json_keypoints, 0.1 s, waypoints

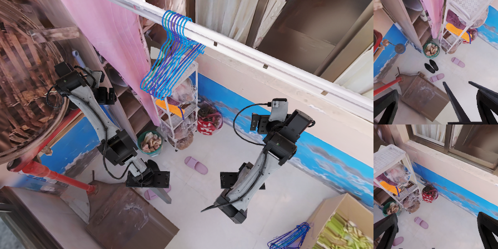R 190 -274 1354, 84 0 -55, 0 -100 1, 98. L 275 394 1342, 45 -2 -89, -1 -100 2, 98. Camera -199 15 2034, 45 3 -89, 2 -100 -2
{"right": {"points": [89.9, -273.3, 1420.0, 190.2, -214.7, 1353.6, 190.4, -332.8, 1354.8]}, "left": {"points": [221.0, 396.9, 1449.5, 274.4, 335.1, 1343.6, 275.0, 453.3, 1340.9]}}

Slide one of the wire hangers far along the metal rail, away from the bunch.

{"right": {"points": [86.3, -269.2, 1420.5, 187.2, -212.7, 1353.2, 185.3, -330.9, 1355.2]}, "left": {"points": [223.1, 391.0, 1453.5, 276.7, 349.1, 1347.2, 277.1, 427.4, 1345.4]}}
